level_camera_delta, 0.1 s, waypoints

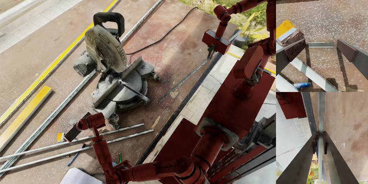R 473 1066 958, 0 100 -1, -69 1 73, 12. L -344 1119 473, -38 88 30, 61 0 79, 79. Camera 1139, 0 84 54, 100 0 0

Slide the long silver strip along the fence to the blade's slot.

R500500500500500500488 L499500500500500500499
